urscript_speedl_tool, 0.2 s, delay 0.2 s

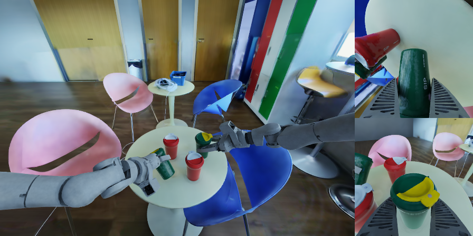R 138 552 582, -71 56 42, 51 0 86, 92. L -80 553 461, 27 66 70, -83 52 -18, 84. Base. Camera 662, 0 54 84, 100 0 0

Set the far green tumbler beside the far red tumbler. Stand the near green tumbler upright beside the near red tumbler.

speedl(in_tool([0.032, -0.013, 0.045, 0.18, 0.00, -0.13]), a=5) # right
rq_move(82) # right
speedl(in_tool([0.017, -0.038, 0.015, 0.12, -0.36, 0.59]), a=5) # left
rq_move(100) # left
set_base([0.000, 0.000, 0.00])
